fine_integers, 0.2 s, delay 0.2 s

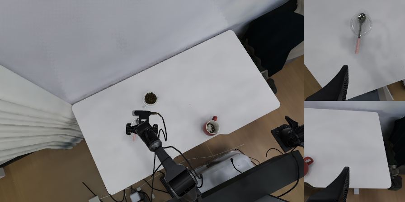R 97 -313 369, 78 -3 -62, 1 -100 6, 100. L 378 370 266, 15 4 -99, -46 -88 -10, 100. Camera 244 365 1425, 20 -9 -98, -46 -89 -1
9686,-31315,36881,27885,516,13409,9980,37760,37023,26572,-29706,7377,-2049,9980

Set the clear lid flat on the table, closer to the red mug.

9686,-31315,36881,27885,516,13409,9980,42067,38607,12924,-29872,9551,65,9980
